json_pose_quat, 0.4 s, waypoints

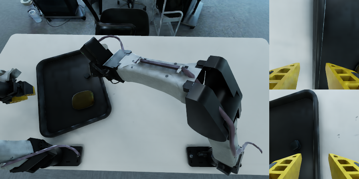R 361 159 85, 48 44 -76, 34 -89 -30, 43. L 237 465 67, 11 -23 -97, 35 -90 26, 40. Camera 60 0 548, 39 0 -92, 0 -100 0
{"right": {"position": [0.361, 0.159, 0.085], "rotation": [0.199, -0.930, -0.124, -0.282], "gripper": 0.043}, "left": {"position": [0.237, 0.465, 0.067], "rotation": [0.127, 0.974, 0.186, 0.034], "gripper": 0.040}}

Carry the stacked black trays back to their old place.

{"right": {"position": [0.348, 0.163, 0.039], "rotation": [0.185, -0.937, -0.136, -0.263], "gripper": 0.044}, "left": {"position": [0.237, 0.450, 0.039], "rotation": [0.131, 0.975, 0.177, 0.026], "gripper": 0.041}}
